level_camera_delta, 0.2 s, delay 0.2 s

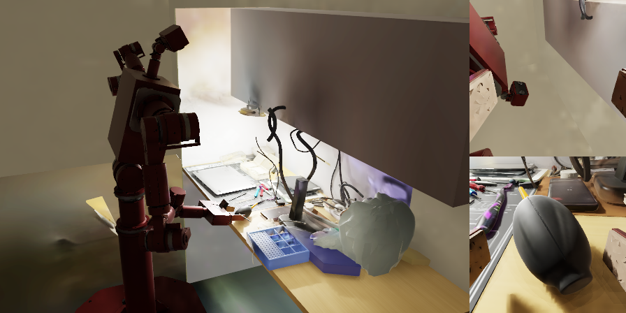R 6 828 1599, 85 26 46, 47 1 -88, 74. L -338 501 2070, 64 -24 -73, 75 -4 67, 74. Camera 858, 0 34 94, 100 0 0

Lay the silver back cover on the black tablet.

R459478478499500500500 L527573467450473521500
